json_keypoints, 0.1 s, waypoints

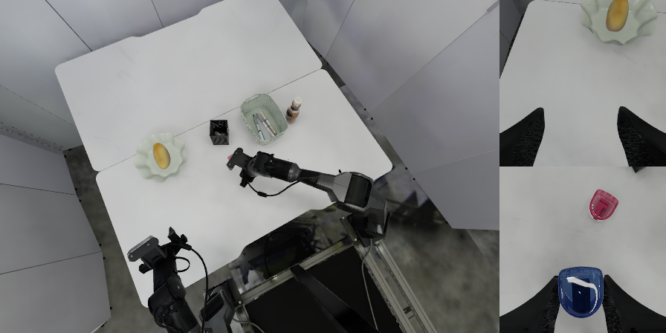R 373 22 101, 22 13 -97, 58 -82 2, 35. L 266 366 221, 64 12 -76, 19 -98 0, 63. Camera 204 111 924, 21 -12 -97, -43 -90 2
{"right": {"points": [346.2, 6.7, 217.0, 356.6, 44.8, 100.4, 388.4, -0.4, 101.6]}, "left": {"points": [189.3, 351.9, 312.3, 273.6, 325.0, 221.1, 258.1, 407.1, 220.8]}}

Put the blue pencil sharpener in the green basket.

{"right": {"points": [413.9, -60.6, 235.0, 445.0, -29.9, 122.8, 459.1, -43.9, 124.6]}, "left": {"points": [189.4, 351.5, 312.3, 273.6, 324.9, 220.9, 258.2, 406.7, 220.9]}}
